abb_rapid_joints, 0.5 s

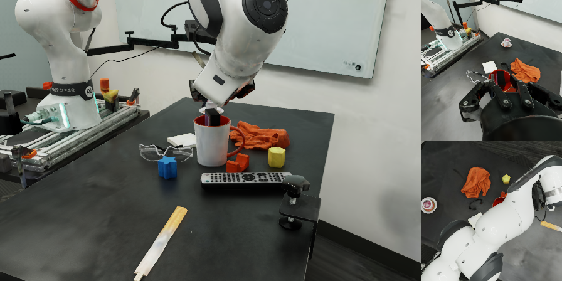R joints -12 43 -21 -80 33 70 19, 509 -131 168, -44 66 -61, 83 55 -1, 48. Camera 756 -859 387, -30 87 -38, 94 33 0
MoveAbsJ [-11.9,42.8,-20.8,-79.6,32.7,70.4,19.3], vmax, fine, tool0;
g_MoveTo 48.1;

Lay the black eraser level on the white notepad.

MoveAbsJ [-10.0,41.4,-20.5,-86.9,34.0,76.9,18.7], vmax, fine, tool0;
g_MoveTo 48.3;
